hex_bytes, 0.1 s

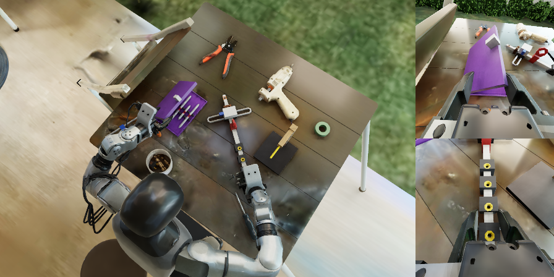R 123 1221 243, -18 70 69, 97 2 24, 33. L -159 1149 440, 59 44 67, 78 -10 -62, 52. Camera 1237, -1 96 29, 100 1 0

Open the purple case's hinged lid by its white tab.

8008008008008008009D28327787DF8698627C897F
